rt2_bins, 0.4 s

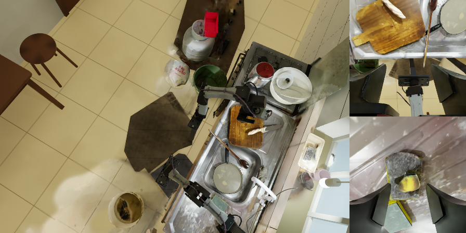R 501 -351 50, 35 -23 -91, -51 -86 2, 67. L 270 271 355, 48 0 -88, 1 -100 0, 87. Camera 111 -330 1638, -16 28 -95, 87 49 0

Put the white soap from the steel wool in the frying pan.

0 128 128 128 128 128 128 56 128 128 128 128 128 128 0
